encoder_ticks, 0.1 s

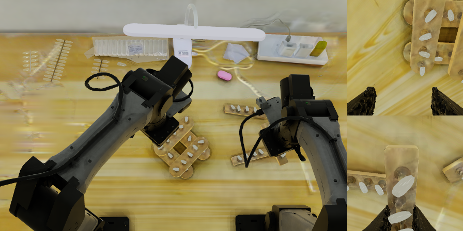R joints -1 77 46 -59 0 -23, 201 -233 70, 0 0 -100, 36 -93 0, 21. L joints -36 93 74 -71 0 7, 229 64 121, -1 1 -100, -70 -72 0, 53. Camera 1 22 967, 30 0 -96, -1 -100 0
2034,2923,2573,1375,2046,1785,21,1636,3106,2891,1235,2049,2131,53

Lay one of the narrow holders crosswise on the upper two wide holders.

2148,2900,2582,1339,2047,1882,10,1691,3037,2853,1204,2051,2193,54
